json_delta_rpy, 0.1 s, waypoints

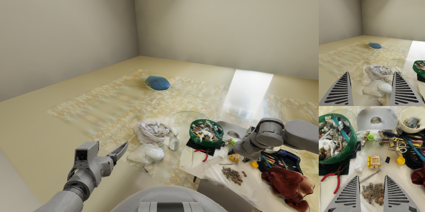R 475 -388 94, 34 -11 -94, -49 -87 -7, 70. L 408 242 289, 93 -2 -36, -2 -100 0, 119. Base. Camera 38 26 736, 83 2 -56, 1 -100 -2

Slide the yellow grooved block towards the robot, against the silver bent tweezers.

{"right": {"position": {"x": 53.0, "y": -35.6, "z": -18.0}, "rotation": {"roll": -2.4, "pitch": 3.9, "yaw": -2.0}, "grip": 0.57}, "left": {"position": {"x": 0.1, "y": 0.0, "z": 0.0}}, "base": {"forward": 0.1, "left": -0.1, "turn_left": 0.0}}
